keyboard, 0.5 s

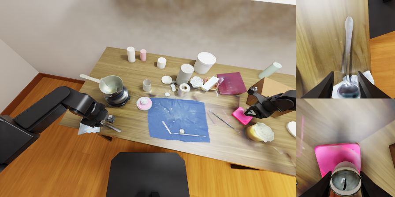R 547 531 237, -7 99 13, 86 -1 52, 42. L -204 532 178, 17 98 -5, -33 0 -94, 35. Base. Camera 579, 2 86 51, 100 -2 0

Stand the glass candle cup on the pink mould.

R> a1 f7 x6
